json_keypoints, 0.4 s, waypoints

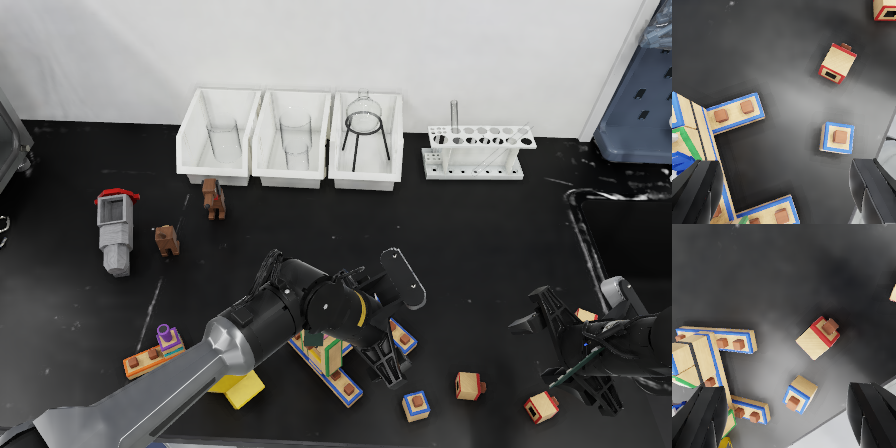R 295 -224 175, 36 34 -87, -67 -56 -49, 56. L 310 -31 170, 25 -47 -85, -90 -44 -2, 62. Camera -1 24 766, 65 3 -76, 5 -100 0
{"right": {"points": [252.3, -264.3, 279.1, 320.8, -202.6, 193.5, 270.2, -245.0, 156.0]}, "left": {"points": [280.5, 25.1, 271.9, 272.9, -49.1, 169.3, 347.1, -13.3, 170.9]}}

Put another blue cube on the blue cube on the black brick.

{"right": {"points": [252.3, -264.2, 279.4, 320.9, -202.4, 193.8, 270.0, -244.9, 156.3]}, "left": {"points": [241.3, -4.2, 167.3, 220.5, -73.0, 62.9, 298.4, -48.3, 63.0]}}
